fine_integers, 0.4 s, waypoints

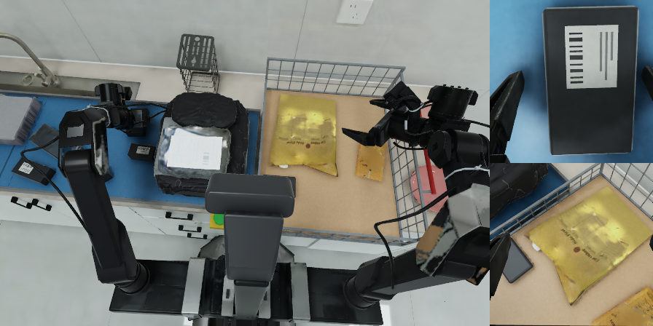R 357 -255 350, 58 64 -50, 74 -67 -1, 106. L 477 409 86, 50 2 -87, 5 -100 1, 92. Camera -41 2 936, 41 3 -91, 6 -100 0
35699,-25483,34996,-22108,-9771,-12687,10600,47653,40941,8633,-30284,-796,-8141,9195

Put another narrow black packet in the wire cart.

35712,-25411,34936,-22089,-9784,-12699,10600,47704,40661,8484,-30299,-754,-8164,2044
